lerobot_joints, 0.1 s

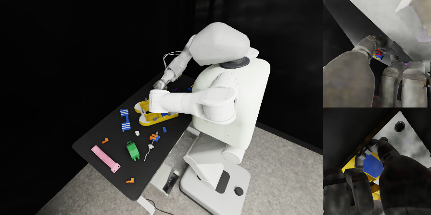R joints 108 -11 -73 69 -94 -29 2, 501 -126 57, 21 -15 -97, -58 -81 0, 22, tips -44 -81 196, -43 -111 197, -24 -79 96, -4 -83 91, 16 -88 80. L joints 84 -6 -40 67 -72 -19 7, 351 -139 45, -30 -41 -86, 81 -59 0, 20, tips -42 80 195, -43 109 195, -25 76 100, -5 79 94, 14 83 85. Camera -22 656 935, 36 -57 -74, -84 -54 0
{"right_j1.pos": 107.8, "right_j2.pos": -10.6, "right_j3.pos": -72.9, "right_j4.pos": 69.2, "right_j5.pos": -94.3, "right_j6.pos": -29.4, "right_j7.pos": 2.2, "right_grip.pos": 23, "right_thumb_x.pos": -43.7, "right_thumb_y.pos": -80.5, "right_thumb_z.pos": 195.8, "right_index_x.pos": -42.9, "right_index_y.pos": -111.4, "right_index_z.pos": 196.9, "right_middle_x.pos": -23.9, "right_middle_y.pos": -78.6, "right_middle_z.pos": 96.1, "right_ring_x.pos": -4.3, "right_ring_y.pos": -82.6, "right_ring_z.pos": 90.6, "right_little_x.pos": 16.3, "right_little_y.pos": -88.2, "right_little_z.pos": 79.6, "left_j1.pos": 83.7, "left_j2.pos": -5.9, "left_j3.pos": -39.7, "left_j4.pos": 66.8, "left_j5.pos": -71.7, "left_j6.pos": -18.9, "left_j7.pos": 7.2, "left_grip.pos": 21, "left_thumb_x.pos": -42.3, "left_thumb_y.pos": 80.0, "left_thumb_z.pos": 195.1, "left_index_x.pos": -42.6, "left_index_y.pos": 108.8, "left_index_z.pos": 195.4, "left_middle_x.pos": -24.9, "left_middle_y.pos": 76.5, "left_middle_z.pos": 99.5, "left_ring_x.pos": -4.8, "left_ring_y.pos": 78.7, "left_ring_z.pos": 94.1, "left_little_x.pos": 14.1, "left_little_y.pos": 82.5, "left_little_z.pos": 84.6}

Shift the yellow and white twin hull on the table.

{"right_j1.pos": 109.3, "right_j2.pos": -11.5, "right_j3.pos": -73.2, "right_j4.pos": 73.7, "right_j5.pos": -93.4, "right_j6.pos": -27.8, "right_j7.pos": -2.4, "right_grip.pos": 0, "right_thumb_x.pos": -43.8, "right_thumb_y.pos": -80.5, "right_thumb_z.pos": 195.8, "right_index_x.pos": -42.9, "right_index_y.pos": -111.2, "right_index_z.pos": 196.8, "right_middle_x.pos": -23.9, "right_middle_y.pos": -78.6, "right_middle_z.pos": 96.1, "right_ring_x.pos": -4.3, "right_ring_y.pos": -82.5, "right_ring_z.pos": 90.7, "right_little_x.pos": 16.3, "right_little_y.pos": -88.2, "right_little_z.pos": 79.6, "left_j1.pos": 84.3, "left_j2.pos": -6.4, "left_j3.pos": -40.6, "left_j4.pos": 67.3, "left_j5.pos": -73.0, "left_j6.pos": -18.5, "left_j7.pos": 10.2, "left_grip.pos": 0, "left_thumb_x.pos": -42.1, "left_thumb_y.pos": 80.1, "left_thumb_z.pos": 195.0, "left_index_x.pos": -42.5, "left_index_y.pos": 108.5, "left_index_z.pos": 195.3, "left_middle_x.pos": -24.9, "left_middle_y.pos": 76.5, "left_middle_z.pos": 99.5, "left_ring_x.pos": -4.8, "left_ring_y.pos": 78.7, "left_ring_z.pos": 94.1, "left_little_x.pos": 14.1, "left_little_y.pos": 82.5, "left_little_z.pos": 84.6}
